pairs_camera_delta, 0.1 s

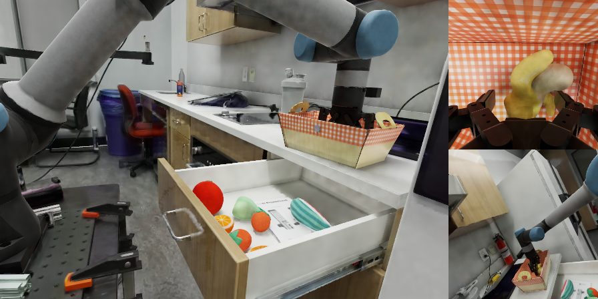R 316 -11 678, -4 96 27, 59 24 -77, 78. Camera 388, 5 -96 -27

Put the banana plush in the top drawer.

position x=+0 y=+0 z=+0 rotation rx=+0.0 ry=+0.0 rz=+0.1 grip=-4
